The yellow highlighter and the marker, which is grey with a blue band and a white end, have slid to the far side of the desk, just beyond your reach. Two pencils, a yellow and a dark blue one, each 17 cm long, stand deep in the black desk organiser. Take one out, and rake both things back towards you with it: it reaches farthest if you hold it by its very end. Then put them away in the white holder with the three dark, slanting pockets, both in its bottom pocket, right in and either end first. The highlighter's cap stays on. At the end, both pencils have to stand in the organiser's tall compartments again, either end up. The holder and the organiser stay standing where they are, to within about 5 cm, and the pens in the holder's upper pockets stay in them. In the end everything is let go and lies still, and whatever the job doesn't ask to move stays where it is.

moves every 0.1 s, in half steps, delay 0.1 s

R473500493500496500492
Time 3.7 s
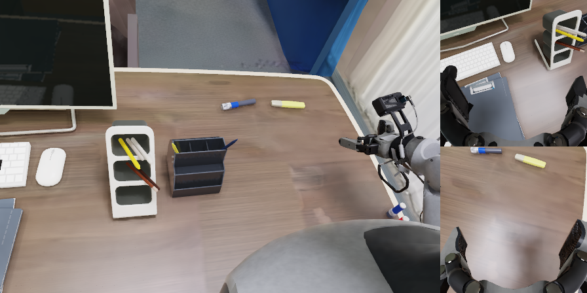C553 R615654386464557574590500544121e630647267 L425617324518556581598498480121e449625217

R448500486498492501492
R428502481496490501482
R426502481498490501486
R422500482498488501491
R423502480498488501486
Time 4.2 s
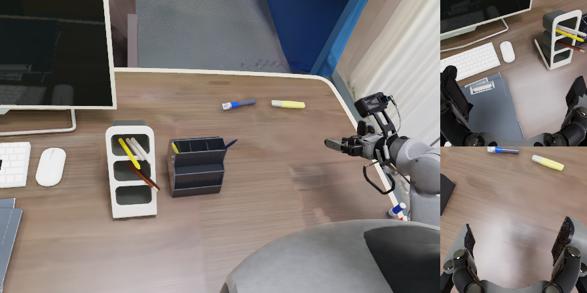C553 R601654383459558570587501550102e627648266 L425617324518556581598498480121e449625217

R423500480498490501487
R423498480498490501492
R423498480498488501486e498500506
R424498482498488501487e502500509
R426500481498488501491
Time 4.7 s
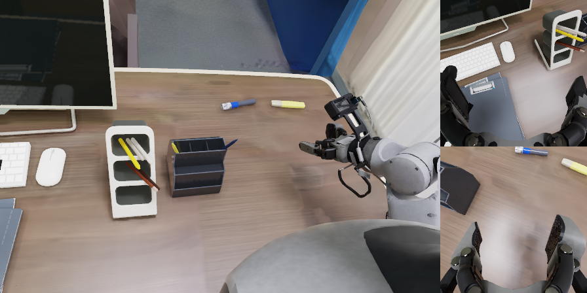C553 R583654378452559565582504557083e623649266 L425617324518556581598498480121e449625217

R426498483498488501486
R422498482498488501487
R422498482498490501491
R423500480498490501486
R425500480498488501487e492500516
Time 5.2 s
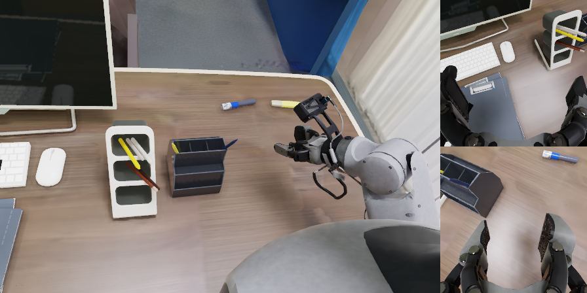C553 R565654373446560559576505564064e620649269 L425617324518556581598498480121e449625217

R430500482498490501492e497500520
R456500488498492499500
R463500490498494499487
R465500493498496499487
R463500490498494501491
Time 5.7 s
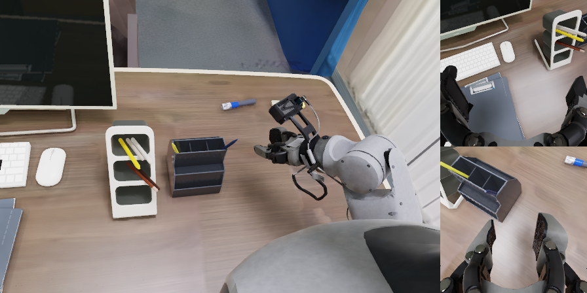C553 R552654370442561554572507569047e618650272 L425617324518556581598498480121e449625217

R471500492
R477500494e506498510
R479500494500498500500e510498511
R485502496
R486502496500496500500
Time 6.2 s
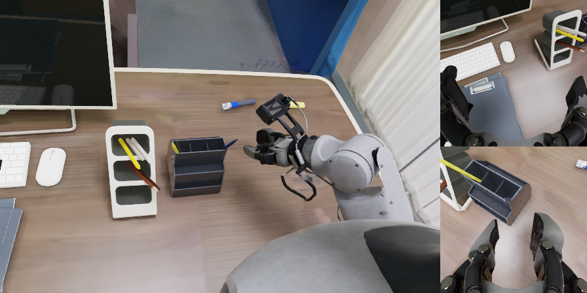C553 R545654368440561552570508571042e617649274 L425617324518556581598498480121e449625217

R486502498
R484500498
R488500497
R494500498e510498509
Re510498509
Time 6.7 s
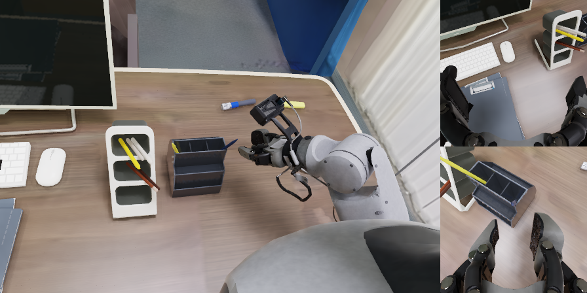C553 R542654368439561551569508572042e616649275 L425617324518556581598498480121e449625217

hold
hold
hold
R490508508501496498500
R480518513501494496500
R472526521501494496492
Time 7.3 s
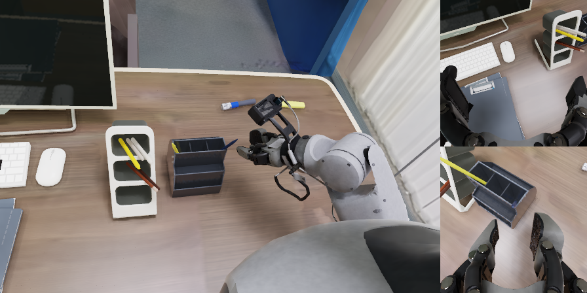C553 R541655369439561550568507573042e617649276 L425617324518556581598498480121e449625217

R467528524501494496492
R472524520501496496495
R478518515
R488508507500500500465
R495502503499500502465
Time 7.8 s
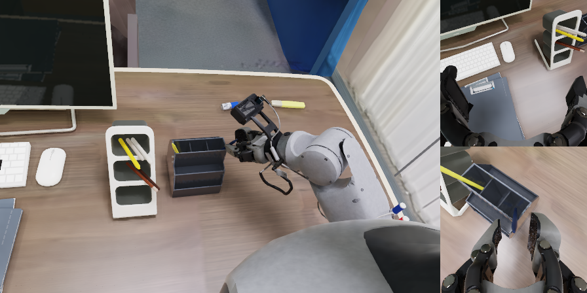C553 R535661373439563549566505575028e614648281 L425617324518556581598498480121e449625217

R498498501500500500478
R500500500500500500494
R500498500500500500494
R500500500500500500494
R501478498
R502456499
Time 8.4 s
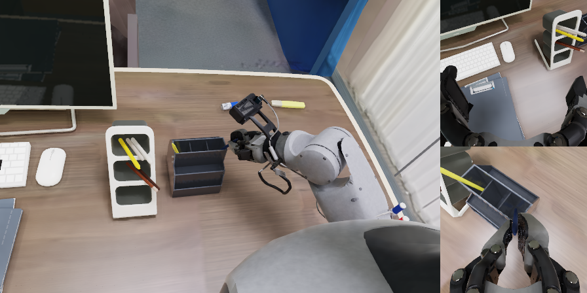C553 R535661373440563549566505575007e614648282 L425617324518556581598498480121e449625217

R502426501
R506412502
R504402501e502486546
R506400502e508482556
R508404502
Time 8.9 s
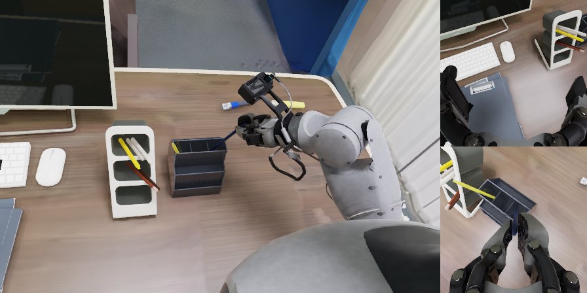C553 R536643372439563548566506575006e612646289 L425617324518556581598498480121e449625217

R506404502
R502438501e510480542
R499472502e517490521
R504500501
hold
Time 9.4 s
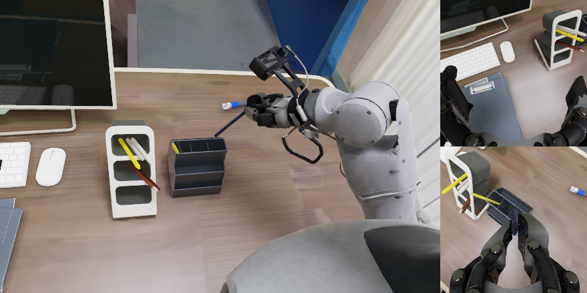C553 R537629372439563549566505575006e613642298 L425617324518556581598498480121e449625217

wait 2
R517498515500510500494
R532496527500518500494
R547496541501528498494e535488517
R556496548501532498494e543482526
R544496538503522495494
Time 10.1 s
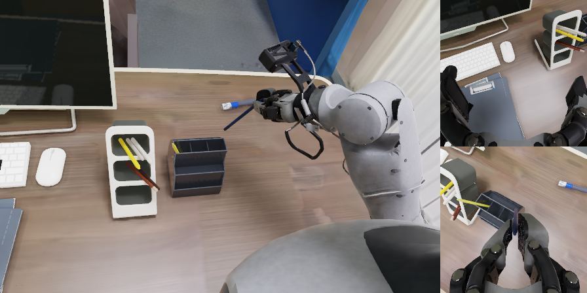C553 R543629378447563557576506565006e616641300 L425617324518556581598498480121e449625217

R542506538501520496494
R547514543501522498494e532488511
R557518550501524498494e543486511
R559524551501520496494
R555528550501516498494
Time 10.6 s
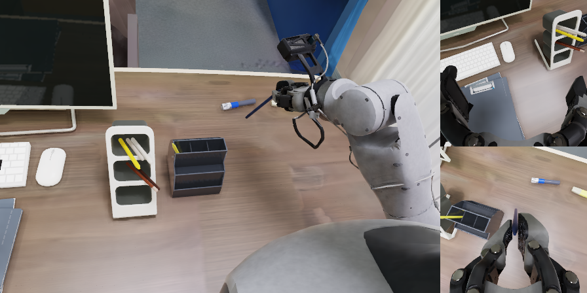C553 R555631388460563567587503549006e624638303 L425617324518556581598498480121e449625217

R555532550498518499494
R537524531498512499494e528490505
R536524530498510499494e531488506
R546528539501510496494
R554536547499514498494
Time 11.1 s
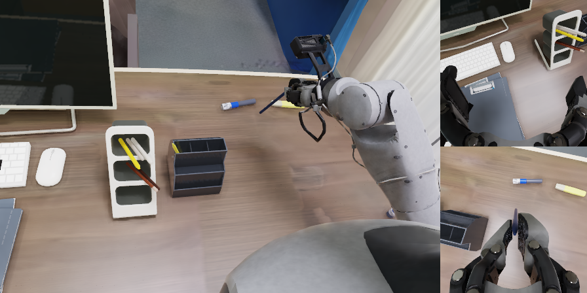C553 R565636398468563571592503539006e629637303 L425617324518556581598498480121e449625217

R536524530498510499494
R536526530498510499494
R544530538501512498494e514494502
R554538545499514498494e514492504
R536524530499508498494
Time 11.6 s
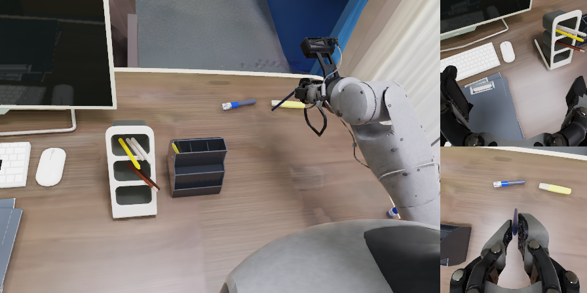C553 R576643408476563574595502530006e631636303 L425617324518556581598498480121e449625217

R533522531500508500494
R543524540502512501494
R554534545498514499494
R534522530498510499494
R533520531500510500494
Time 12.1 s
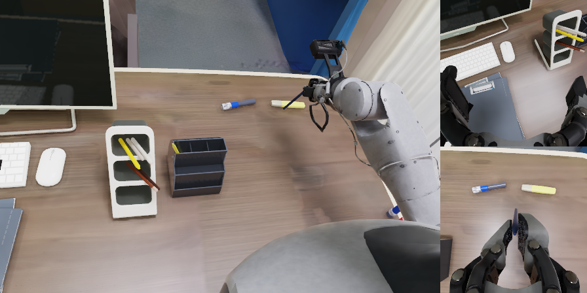C553 R586650417483564575598501521006e632635304 L425617324518556581598498480121e449625217

R539526539502512501494
R548532544500514500494
R532522529498508499494
R524516525498506499494
R524514525500506500494
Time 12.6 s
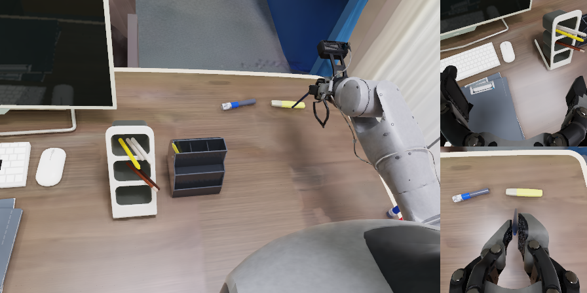C553 R594656425490564576599500513006e630634307 L425617324518556581598498480121e449625217

R525514523500508500494
R520512518500506500494
R515510514
R513508512500504500494
R510506511
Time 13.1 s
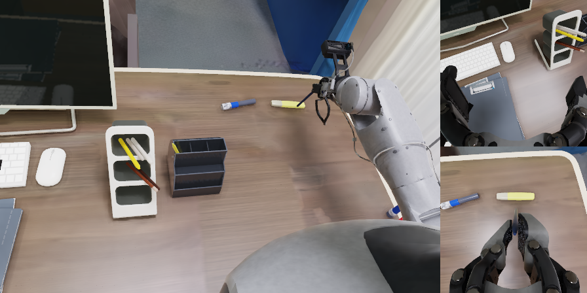C553 R600659429494564577600500508006e629633308 L425617324518556581598498480121e449625217

R508506510
R510506511499504502494
R510506509
R506504508
R503502503
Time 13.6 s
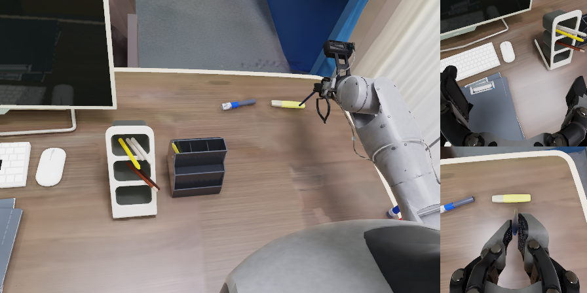C553 R602660432496564577600500506006e628632310 L425617324518556581598498480121e449625217

hold
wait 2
R498504524
R496510547
R494512563
R492512570498502499494
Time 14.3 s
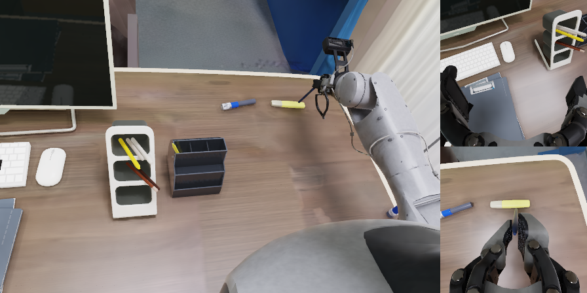C553 R602662438495564577600500506006e625629314 L425617324518556581598498480121e449625217

R492510562
R492522554
R494540548496500499494
R496550522
R496542501
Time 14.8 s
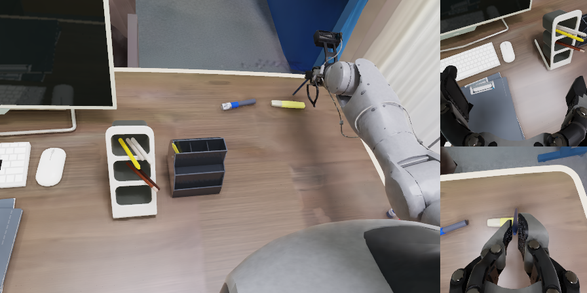C553 R601668452496565576600500505006e616618325 L425617324518556581598498480121e449625217

R497528479
R498514462
R496506443500498500494
R497506431
R495508424500496500494
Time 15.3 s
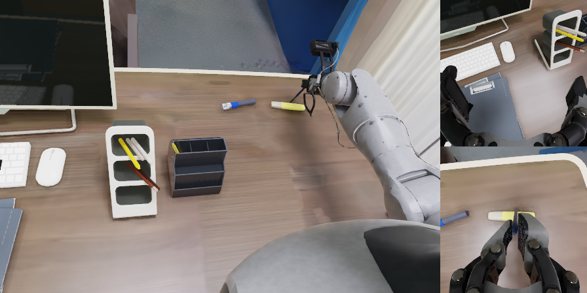C553 R600672444496565576600500505006e618625320 L425617324518556581598498480121e449625217

R491506425
R493506424
R493506424499498498494
R496506422
R497504425498498499494e523532438
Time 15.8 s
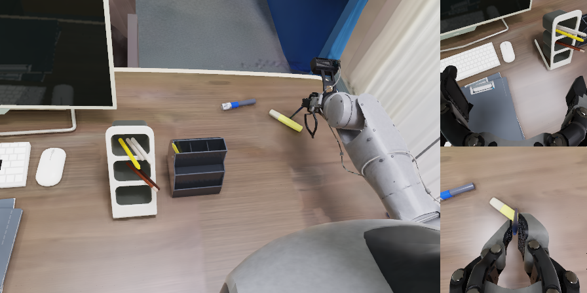C553 R597672426494566575600500507006e627636305 L425617324518556581598498480121e449625217

R499506423e521528437
R499504423498498499494
R499472442
R501436463
R479434503504494501494
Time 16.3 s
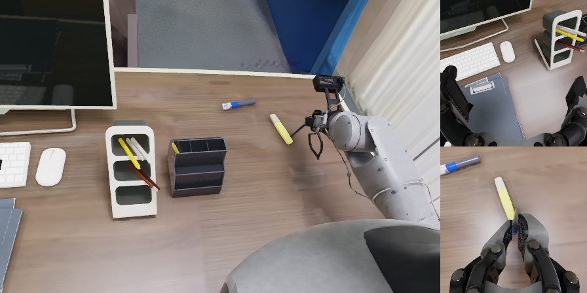C553 R596669409493567574600500509006e632641294 L425617324518556581598498480121e449625217

R453458529506490502494
R438472538504490501494
R432484538504490501494
R434492540504490501494
R435502537502490501494
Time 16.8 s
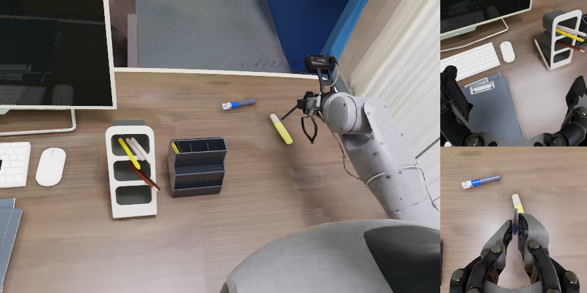C553 R584660416487564575599500516006e628638301 L425617324518556581598498480121e449625217

R452500527502492499494
R459500522502494499494
R463502521502494501494
R464502518
R473500516500496500494
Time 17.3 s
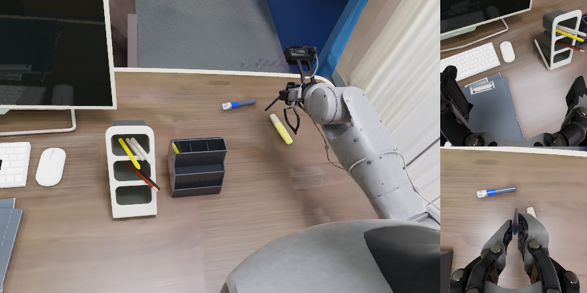C553 R574661422483563576597500522006e621636307 L425617324518556581598498480121e449625217

R476500512
R482500512500496500494
R483500508
R486500507
R484500506502498501494
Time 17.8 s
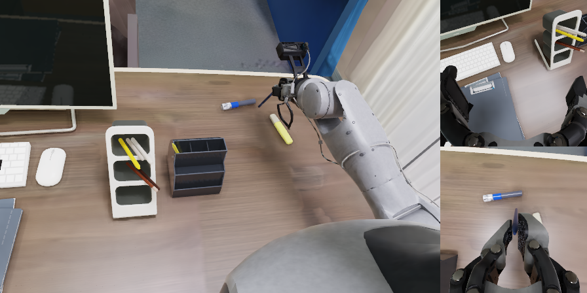C553 R569661425480563575597500525006e618635310 L425617324518556581598498480121e449625217

R486502507
R490502506
R493500502
R496500501
hold
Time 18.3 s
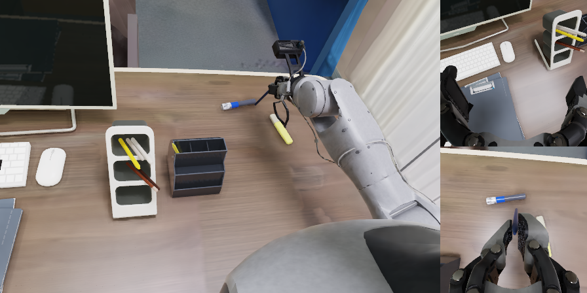C553 R567661426480562575597500526006e615633311 L425617324518556581598498480121e449625217

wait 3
R492504523
R486508544499498498494
R480510561
R478510569
R480510559
R483522549498498499494
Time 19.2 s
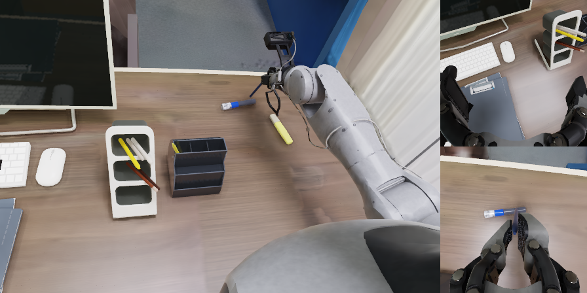C553 R563663439480563575596499527006e608626319 L425617324518556581598498480121e449625217

R483538547
R491548525
R496546501
R503530480
R507514465496498501494
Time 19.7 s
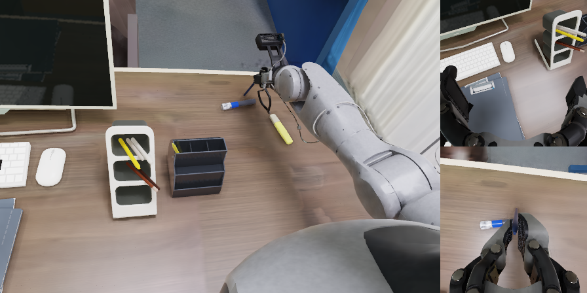C553 R561672445479563575596499528006e601618325 L425617324518556581598498480121e449625217

R514504456
R520504449498498499494
R517508444
R514506446500496500494
R508506444
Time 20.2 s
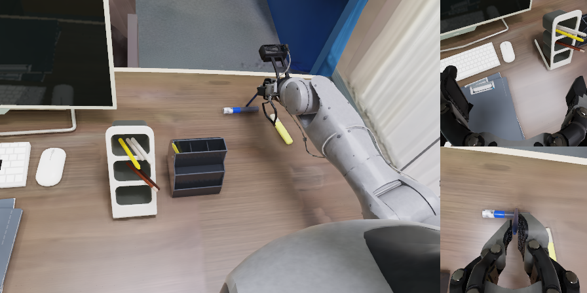C553 R563672434477564573595499530006e609629316 L425617324518556581598498480121e449625217

R507506444498496499494
R500506444
R498504446498496499494
R490504444
R488504445499496498494e508526461
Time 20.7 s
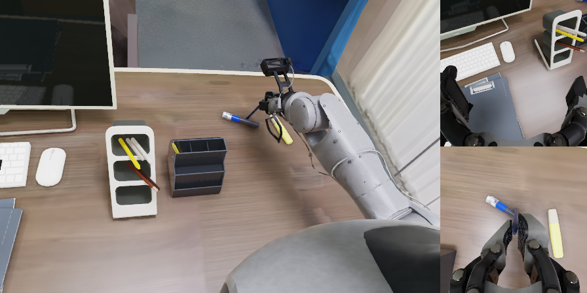C553 R563672421475565572594500533006e616637307 L425617324518556581598498480121e449625217

R483504446
R481504445498496501494
R485502446
R490504444498496499494
R494504445
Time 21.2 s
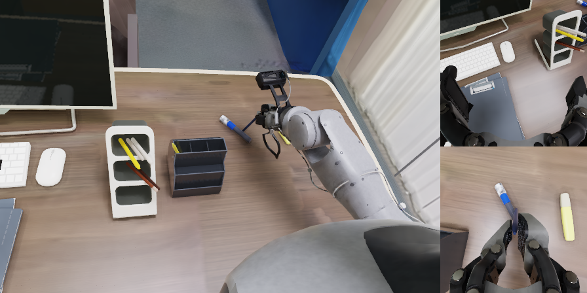C553 R559672408473566570593500536006e618642299 L425617324518556581598498480121e449625217

R494504443500496500494
R496498443
R500492444498496499494
R495446464497494497494
R492404481497494497494
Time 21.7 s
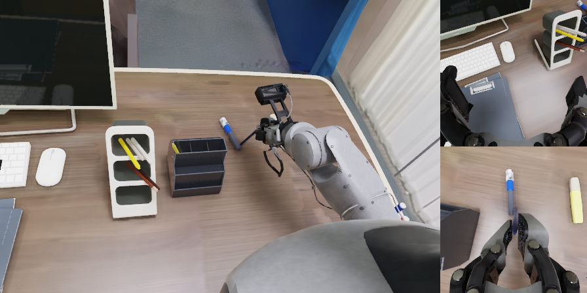C553 R557671395471567568592500539006e622644293 L425617324518556581598498480121e449625217

R474376489497488497494
R461380482493480494494
R451384475491474494494
R447384474489474493494
R445384473489474493494
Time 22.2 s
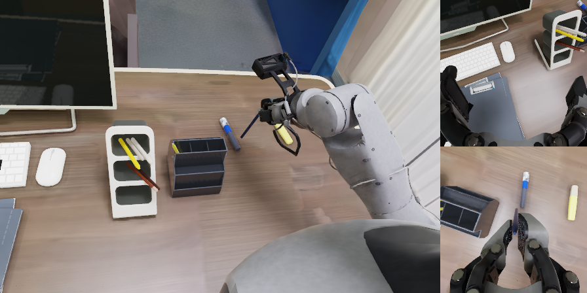C553 R549645388465575556585500553006e621636306 L425617324518556581598498480121e449625217

R456384478490474489494
R494430500499486487494e546384578
R511468513506498493494
R507502504
hold
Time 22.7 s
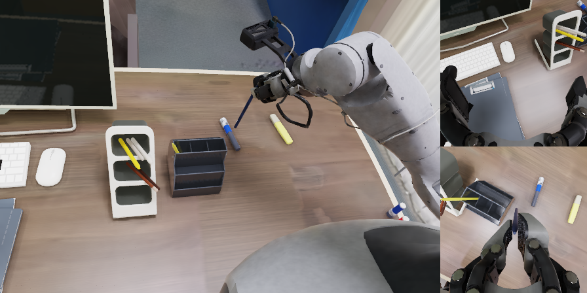C553 R542628384461580547576499564006e628614326 L425617324518556581598498480121e449625217

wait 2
R487500488
R473498478
R453492467
R442490460e479468524
R439490457500498500494e475464524
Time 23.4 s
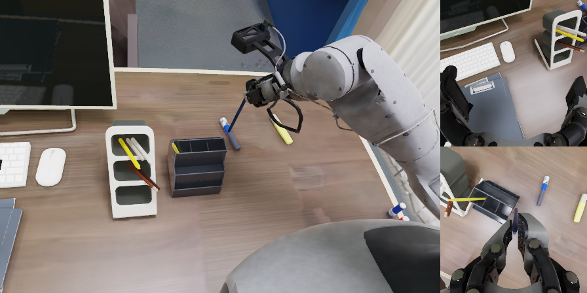C553 R536628379462580546577500564006e625613327 L425617324518556581598498480121e449625217

R440488459
R444500462
R447514467499500502494
R467544483e493494504
R482564497e509502498
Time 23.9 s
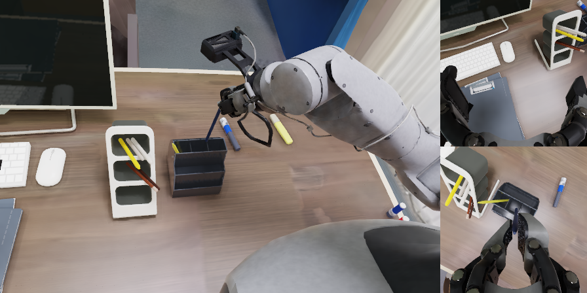C553 R522629371461579546577501564006e618609330 L425617324518556581598498480121e449625217

R502574509
R500574506
R497578503
R497578505
R497572503
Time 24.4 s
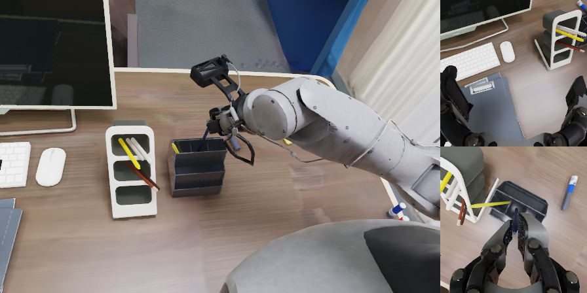C553 R520646372461579547577501564006e619614328 L425617324518556581598498480121e449625217

R496564501
R496550499
R498538499
R498520499500498500530
R499508498500500500530
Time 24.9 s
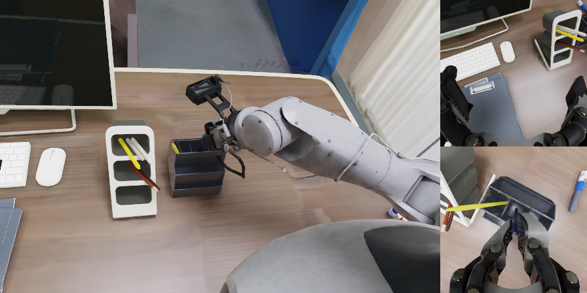C553 R520658373461580546577501564009e619619324 L425617324518556581598498480121e449625217

R499502498500500500524
R499502498500500500507
hold
hold
hold
